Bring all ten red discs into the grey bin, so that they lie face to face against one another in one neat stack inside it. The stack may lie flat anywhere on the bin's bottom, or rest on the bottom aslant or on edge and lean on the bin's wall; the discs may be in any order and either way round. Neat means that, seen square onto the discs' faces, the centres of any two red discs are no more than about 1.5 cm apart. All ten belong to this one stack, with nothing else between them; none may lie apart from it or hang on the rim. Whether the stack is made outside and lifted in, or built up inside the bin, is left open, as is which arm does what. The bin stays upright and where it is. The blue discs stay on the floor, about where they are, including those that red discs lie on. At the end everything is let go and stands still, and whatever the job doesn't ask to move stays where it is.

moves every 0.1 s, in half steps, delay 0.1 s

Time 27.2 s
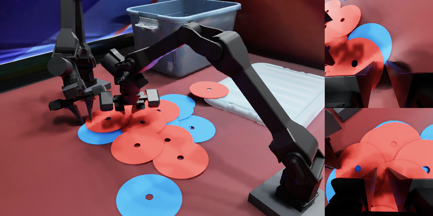C529 R470623451486587548597503523023 L436625443532584456406524477026

R500500500 L500500500
L501500502
L499500503
hold
hold
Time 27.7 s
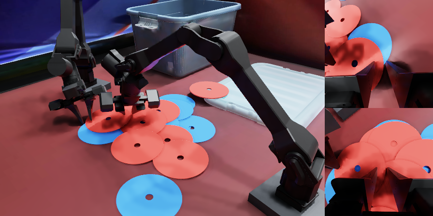C529 R470624451486587548597503523023 L436625443532584456406525477025

R500502500
R497506499 L503502501
R496504498 L504502502
R495504499 L505502504
R493502500 L507500503
R492502498 L508500505
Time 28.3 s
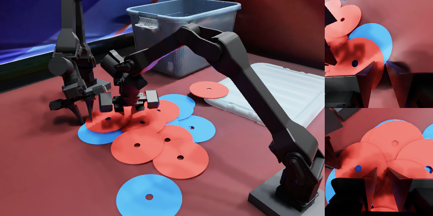C529 R470624451486587548597503523024 L437625443532584456406524477025

R491500496 L511498503
R488502496 L512498504
R486498497 L512494504
R484496496 L513492506
R488484496 L511480503
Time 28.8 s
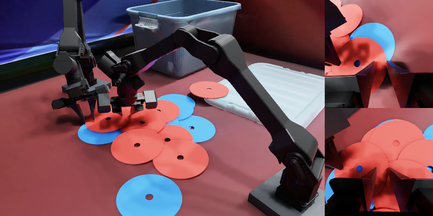C529 R469624451488587548598501522027 L438624444530585456405522478026

R490470495 L507470500
R490466495 L505470501
R491470496 L505474501
R490482495 L505486501
R490492495 L505492501
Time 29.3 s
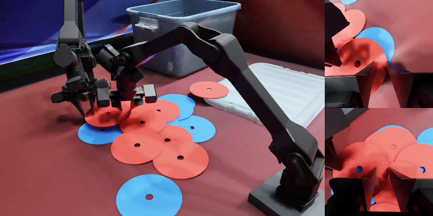C529 R469619451489587548598500521027 L438619444529585456405522479026

R490498495 L507498500
R490498495 L506498499
R490496495 L504498500
R490496495 L505498501
R490498495 L505498501
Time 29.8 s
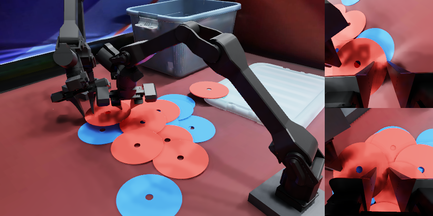C529 R469619451489587548598500521027 L438619444529585456405522479026

R490496495 L505498501
R490498495 L505498501
R500488500500496504500 L516490507
R510480505500496504500 L528480511499496498500
R534472517498494504500 L551470523
R552466527498492504500 L569464533499494498500
R577474542499492505500 L595470545500492496500
R593484549499492505500 L609478553500492496500
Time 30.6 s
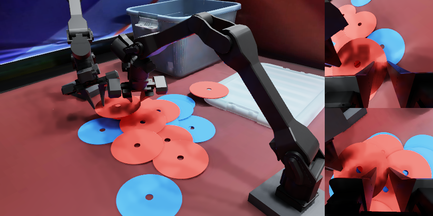C529 R479613457487587547597502523027 L449613448530585456405521476026

R606494555496490505500 L622488559500492496500
R612498558496488505500 L631490561499492494500
R617500562499488505500 L634492564499490494500
R619500566499488505500 L639490563499490494500
R619500566497488507500 L640490565501492495500
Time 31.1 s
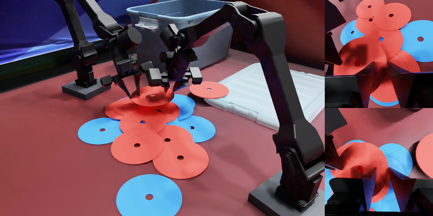C529 R509612472480588544595507529027 L479611462534583456407522469026

R621500565496490505500 L640490565501492495500
R617502562498490504500 L637490564501492495500
R613504563498488504500 L634492564500492496500
R605502558499490505500 L625490560500492496500
R598502553499490505500 L619490557500492496500
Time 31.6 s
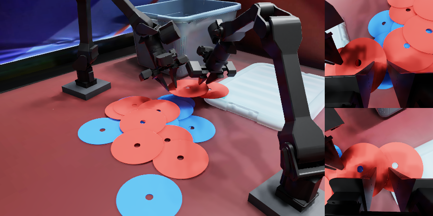C529 R541612489474588541593511535027 L512611477538582458410522462026

R575508543498490504500 L598498546501494495500
R562510537498492504500 L582502539501496495500
R534518521498494504500 L553510526
R514524512 L536514518501496497500
R500522504 L516514507
